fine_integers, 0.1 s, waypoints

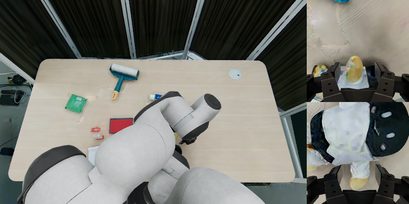R 313 -46 39, 5 -13 -99, -72 -69 6, 52. L 411 -128 63, -22 25 -94, -59 -80 -7, 54. Camera 253 -22 905, 37 2 -93, 7 -100 1
31270,-4558,3947,27898,-11914,1489,5162,41076,-12773,6264,-27975,9046,4246,5415

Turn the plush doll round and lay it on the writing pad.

31298,-4201,3531,28089,-11764,1281,1167,41390,-12086,5925,-28005,9461,3925,1429
